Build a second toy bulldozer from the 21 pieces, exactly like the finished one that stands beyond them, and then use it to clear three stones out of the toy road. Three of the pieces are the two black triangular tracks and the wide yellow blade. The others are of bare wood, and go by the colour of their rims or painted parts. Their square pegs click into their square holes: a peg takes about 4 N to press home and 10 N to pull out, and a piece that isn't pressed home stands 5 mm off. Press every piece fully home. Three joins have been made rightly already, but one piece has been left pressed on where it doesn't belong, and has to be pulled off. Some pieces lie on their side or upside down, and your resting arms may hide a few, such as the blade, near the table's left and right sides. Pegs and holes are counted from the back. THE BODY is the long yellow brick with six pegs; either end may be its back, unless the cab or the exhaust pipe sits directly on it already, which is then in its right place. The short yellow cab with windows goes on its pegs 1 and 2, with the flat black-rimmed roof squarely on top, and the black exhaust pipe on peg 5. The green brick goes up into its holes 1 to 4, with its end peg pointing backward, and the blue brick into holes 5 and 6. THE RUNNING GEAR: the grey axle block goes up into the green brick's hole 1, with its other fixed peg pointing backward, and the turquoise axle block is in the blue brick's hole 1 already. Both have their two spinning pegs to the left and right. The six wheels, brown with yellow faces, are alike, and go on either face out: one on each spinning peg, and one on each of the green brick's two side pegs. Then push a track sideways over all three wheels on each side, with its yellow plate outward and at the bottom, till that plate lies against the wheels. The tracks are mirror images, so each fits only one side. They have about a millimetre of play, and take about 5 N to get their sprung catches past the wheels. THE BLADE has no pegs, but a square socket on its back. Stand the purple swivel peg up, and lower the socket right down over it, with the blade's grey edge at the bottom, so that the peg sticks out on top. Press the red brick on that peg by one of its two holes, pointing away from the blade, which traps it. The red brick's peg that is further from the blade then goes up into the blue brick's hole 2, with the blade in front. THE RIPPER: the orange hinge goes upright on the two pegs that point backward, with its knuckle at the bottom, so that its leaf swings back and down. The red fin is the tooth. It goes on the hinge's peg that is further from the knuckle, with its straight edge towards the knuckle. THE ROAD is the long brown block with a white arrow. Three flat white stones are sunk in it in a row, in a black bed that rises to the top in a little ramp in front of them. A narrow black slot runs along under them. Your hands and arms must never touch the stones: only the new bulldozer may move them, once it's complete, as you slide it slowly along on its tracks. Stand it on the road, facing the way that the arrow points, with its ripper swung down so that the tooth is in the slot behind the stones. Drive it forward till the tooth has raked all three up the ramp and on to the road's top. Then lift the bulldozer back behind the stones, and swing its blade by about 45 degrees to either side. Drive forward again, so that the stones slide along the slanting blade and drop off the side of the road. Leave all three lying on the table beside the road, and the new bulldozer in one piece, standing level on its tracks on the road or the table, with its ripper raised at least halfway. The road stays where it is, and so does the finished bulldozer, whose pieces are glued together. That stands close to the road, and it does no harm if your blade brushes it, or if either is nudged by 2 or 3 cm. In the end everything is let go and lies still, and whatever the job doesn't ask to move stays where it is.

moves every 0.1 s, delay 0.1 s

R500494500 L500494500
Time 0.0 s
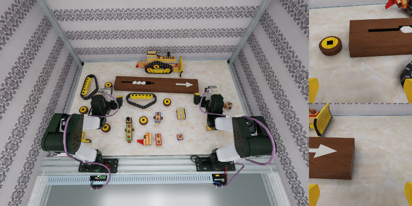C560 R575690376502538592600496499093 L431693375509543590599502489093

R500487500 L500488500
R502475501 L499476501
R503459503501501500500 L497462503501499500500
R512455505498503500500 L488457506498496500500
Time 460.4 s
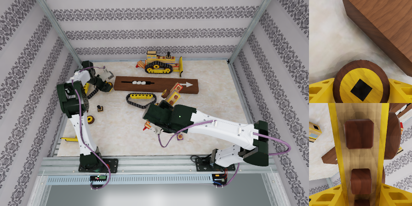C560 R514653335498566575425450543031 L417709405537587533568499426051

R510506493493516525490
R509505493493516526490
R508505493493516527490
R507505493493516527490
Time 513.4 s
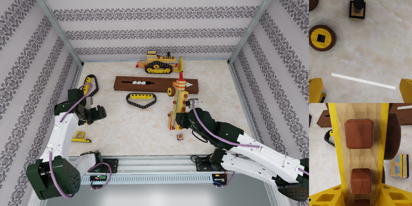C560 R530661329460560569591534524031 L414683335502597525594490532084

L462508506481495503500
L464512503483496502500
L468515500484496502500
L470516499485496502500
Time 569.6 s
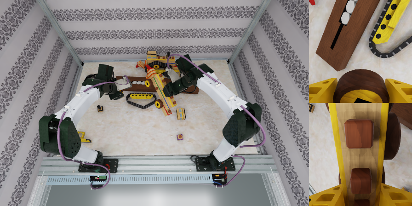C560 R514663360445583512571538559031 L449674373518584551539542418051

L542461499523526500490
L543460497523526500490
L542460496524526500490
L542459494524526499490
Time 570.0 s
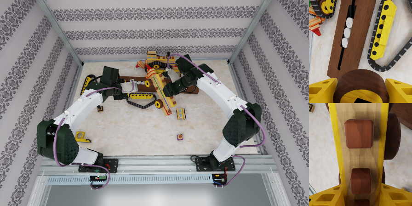C560 R514663360445583512571538559031 L461669371527578556515554417051

L541459492524526499490
L541460491525526499490
L541461489525526499490
L532465493521520497490
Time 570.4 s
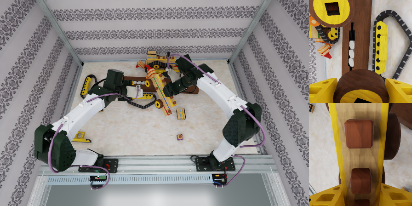C560 R514663360445583512571538559031 L471666367537572559495565424051

L529466494521518496490
L527467494520517496490
L528468491520517496490
L524467494518514495490
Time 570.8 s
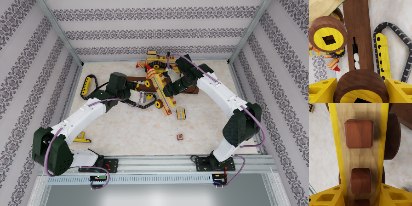C560 R514663360445583512571538559031 L476665364543568560485571431051

L522467495517512494490
L520467496516512494490
L520468494516512494490
L520468494515511494490
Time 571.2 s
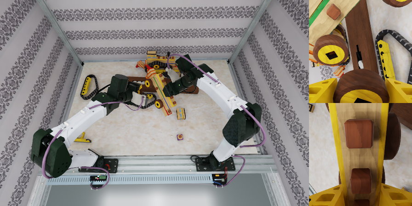C560 R514663360445583512571538559031 L479664363547564560478575437051

L519468493515511494490
L519468493515511494490
L518469494515510494490
L516469495513509494490
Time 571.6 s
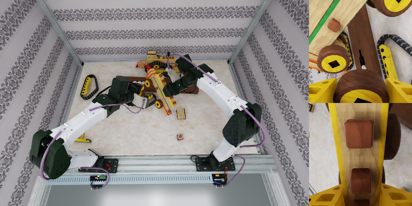C560 R514663360445583512571538559031 L482663361550562560474577442051

L513469497512508493490
L511470499511506493490
L511470499511506493490
L510470499510505493490
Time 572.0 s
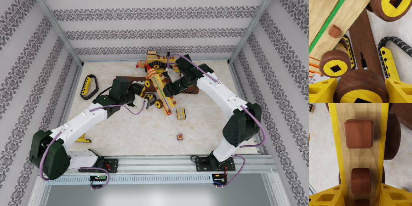C560 R514663360445583512571538559031 L483663360551561560473578444051

L510471498510505493490
L510471498510505493490
L510471498510505493490
L510471498510505493490
L510471498510505493490
L509474499509505494490
L507482500507504495490
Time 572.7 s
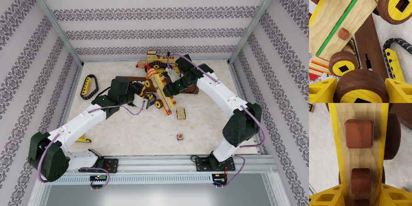C560 R514663360445583512571538559031 L484658360555555562474582449051

L505492501503502498490
L503497501
L502498501
L502498501
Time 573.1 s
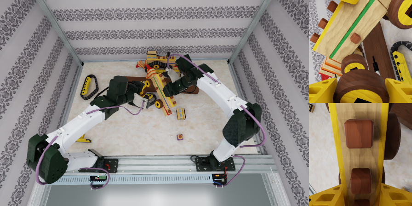C560 R514663360445583512571538559031 L485656360557553563475584452051

L502498501
L502498501
L502498501
L502499501
L501498501
L501498502
L501498502
L501499502
L501498502
L509497494506506500490
L516495488510511501490
L516496488510510501490
L517495491511510501490
L516494496511508501490
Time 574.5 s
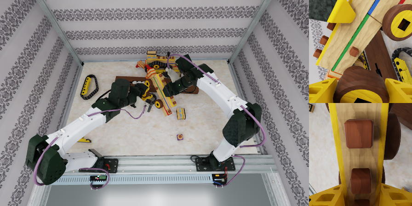C560 R514663360445583512571538559031 L489656356562550560469586459051

L515496497510507501490
L511499502508504501490
L508503507505501501490
L506505511503500501490
